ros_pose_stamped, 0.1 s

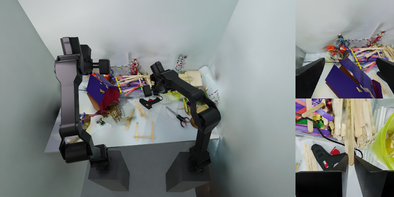R 384 -41 105, 37 11 -92, 28 -96 0, 7. L 351 270 339, 75 -2 -66, -1 -100 2, 86. Camera -178 23 863, 56 -1 -83, 1 -100 2
right_pose: {position: {x: 0.3844, y: -0.0411, z: 0.1053}, orientation: {x: -0.971, y: -0.140, z: -0.193, w: 0.030}}
right_gripper: {position: 0.0072}
left_pose: {position: {x: 0.3508, y: 0.2697, z: 0.3387}, orientation: {x: 0.911, y: 0.000, z: 0.412, w: 0.013}}
left_gripper: {position: 0.0860}

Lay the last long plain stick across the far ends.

right_pose: {position: {x: 0.3789, y: -0.0427, z: 0.1115}, orientation: {x: -0.957, y: -0.135, z: -0.255, w: 0.038}}
right_gripper: {position: 0.0017}
left_pose: {position: {x: 0.3507, y: 0.2699, z: 0.3388}, orientation: {x: 0.911, y: 0.001, z: 0.413, w: 0.012}}
